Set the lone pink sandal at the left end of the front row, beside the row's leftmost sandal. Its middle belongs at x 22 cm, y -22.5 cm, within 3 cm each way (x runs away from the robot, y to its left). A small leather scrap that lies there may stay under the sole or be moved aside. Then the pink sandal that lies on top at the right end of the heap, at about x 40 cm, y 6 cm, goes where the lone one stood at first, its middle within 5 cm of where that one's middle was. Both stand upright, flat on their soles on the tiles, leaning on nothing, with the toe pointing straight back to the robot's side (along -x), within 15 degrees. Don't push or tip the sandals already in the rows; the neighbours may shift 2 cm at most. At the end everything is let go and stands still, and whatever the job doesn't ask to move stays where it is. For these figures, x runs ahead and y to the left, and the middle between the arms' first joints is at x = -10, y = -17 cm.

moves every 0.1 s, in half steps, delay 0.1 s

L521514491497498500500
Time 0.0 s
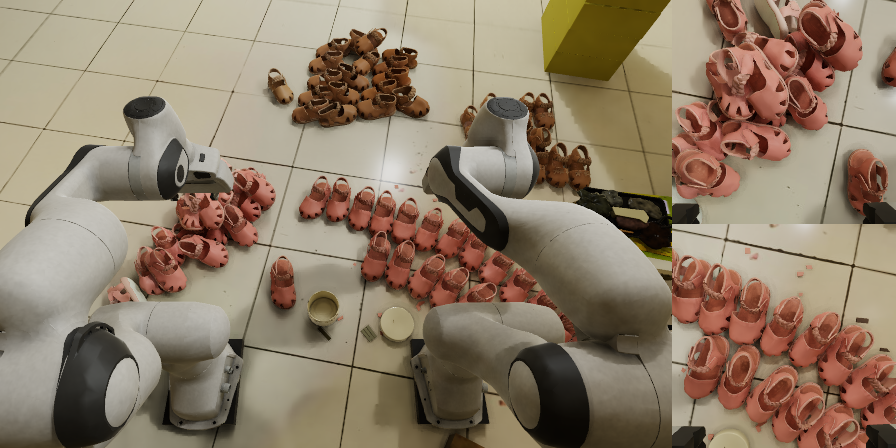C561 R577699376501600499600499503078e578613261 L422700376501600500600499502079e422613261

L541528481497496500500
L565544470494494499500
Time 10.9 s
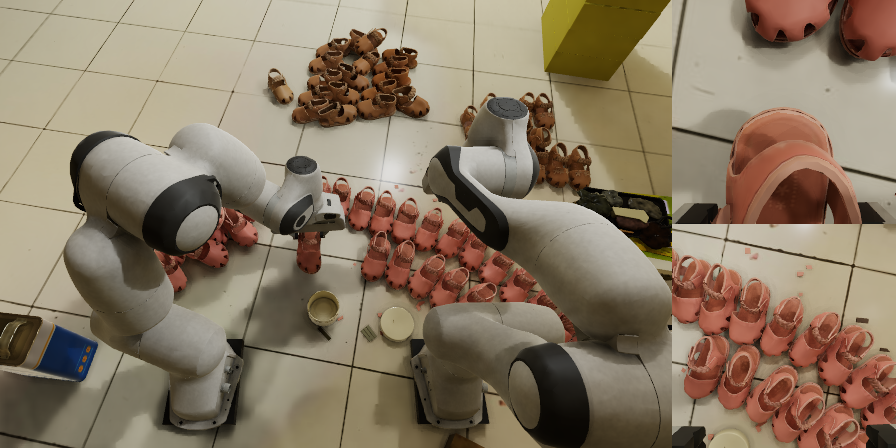C561 R577699376501600499600499503078e578613261 L489752378502599489600499506061e440614325

L586518522494502502500
L598516522494502502500
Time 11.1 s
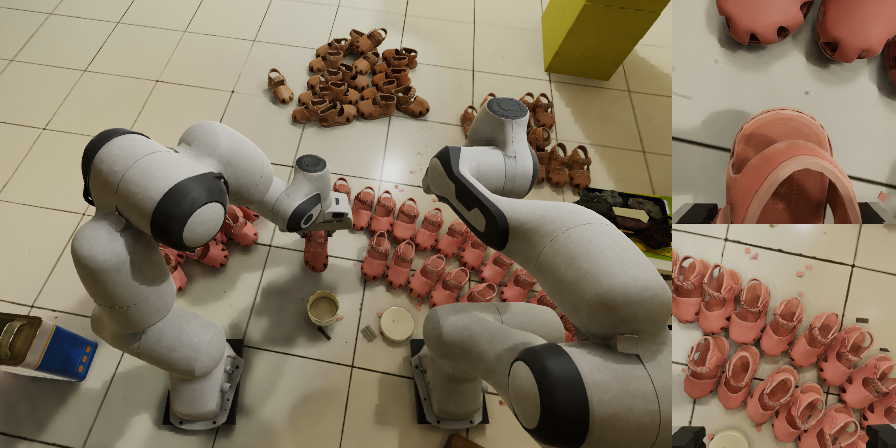C561 R577699376501600499600499503078e578613261 L494753379501599489600499505061e442615327

L580514518
L575528518
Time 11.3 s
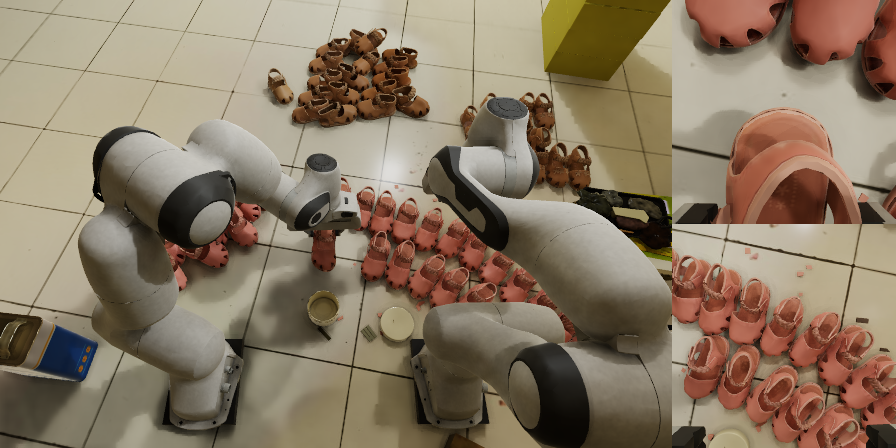C561 R577699376501600499600499503078e578613261 L500753380501599488600499504061e444617329

L565538515496500501500
L561544516
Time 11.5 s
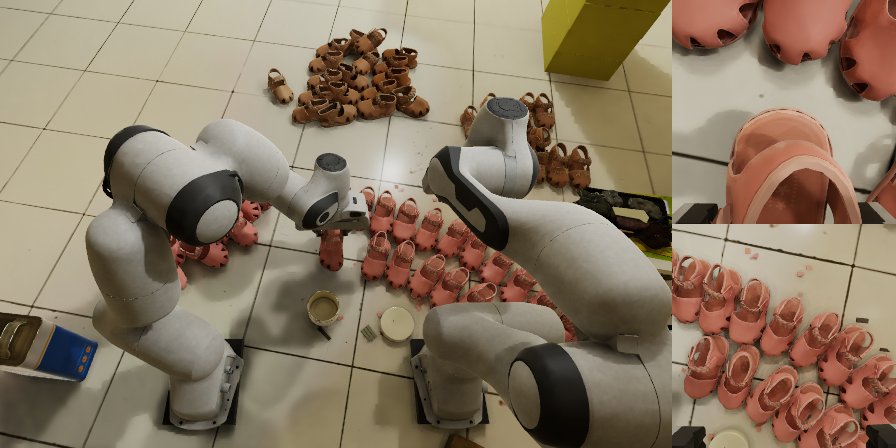C561 R577699376501600499600499503078e578613261 L504754380501599488600499503061e446618331

L558546516
L548538516496500501500
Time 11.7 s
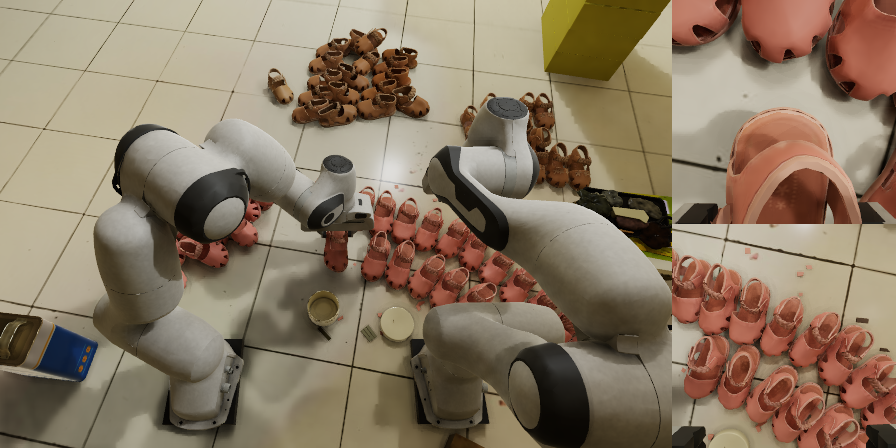C561 R577699376501600499600499503078e578613261 L508756380501599488600500503061e448620334

L536538517
L525536516
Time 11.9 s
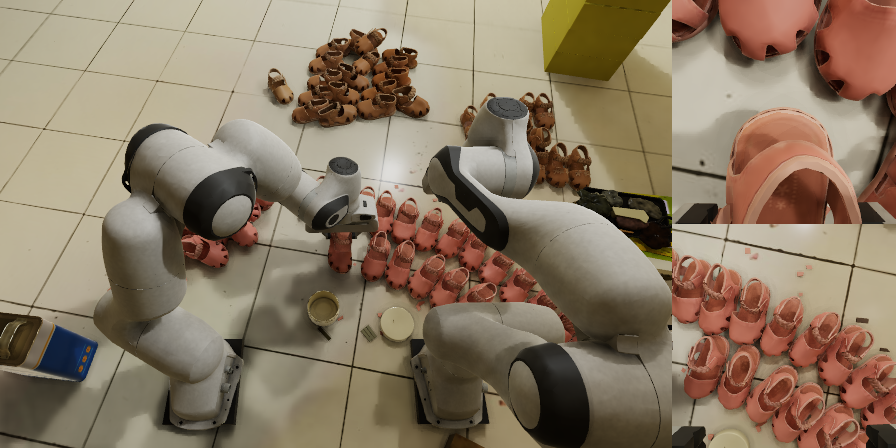C561 R577699376501600499600499503078e578613261 L510759380501599487600500502061e450622335

L518534516
L515534513
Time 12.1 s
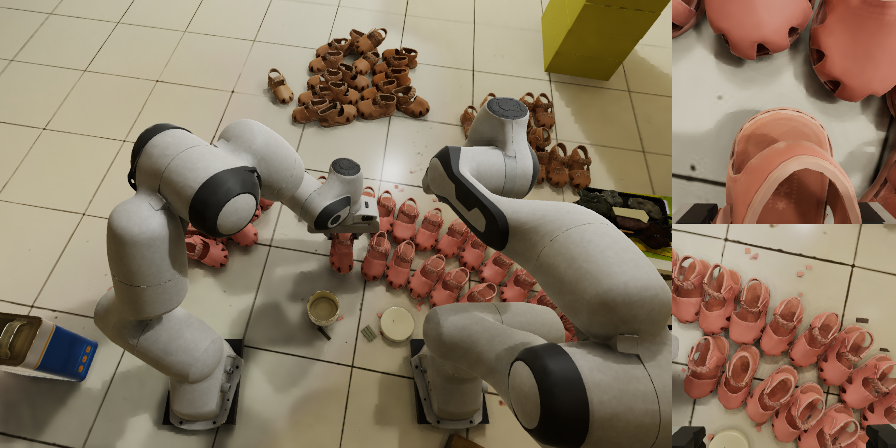C561 R577699376501600499600499503078e578613261 L510760381500599486600500502061e450624337

L517532512
L517532512
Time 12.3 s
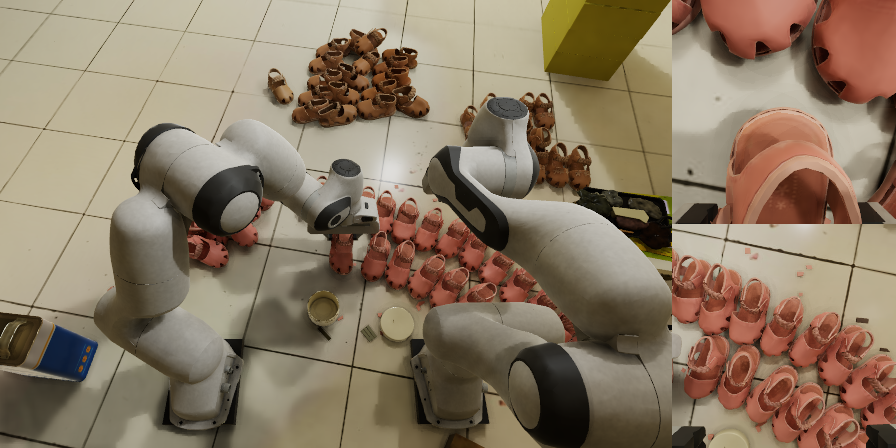C561 R577699376501600499600499503078e578613261 L510762381500599486600501502061e451624338

L519532511
L517526512
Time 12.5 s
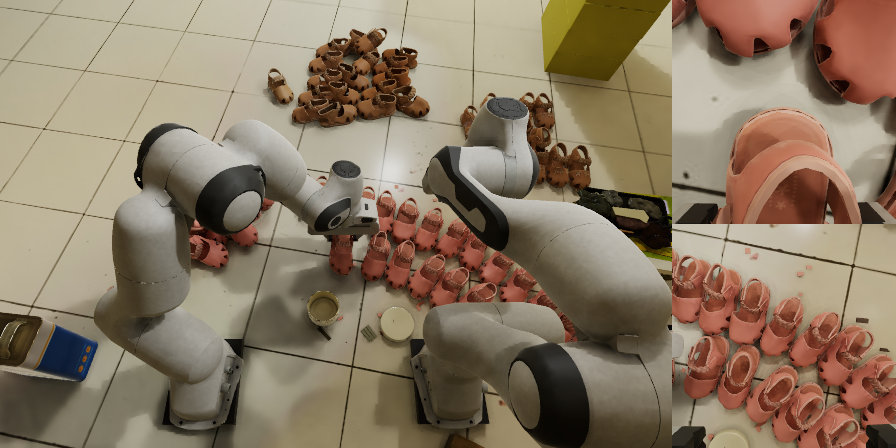C561 R577699376501600499600499503078e578613261 L510763381500599486600501502061e452625339

L517520512
L517514512
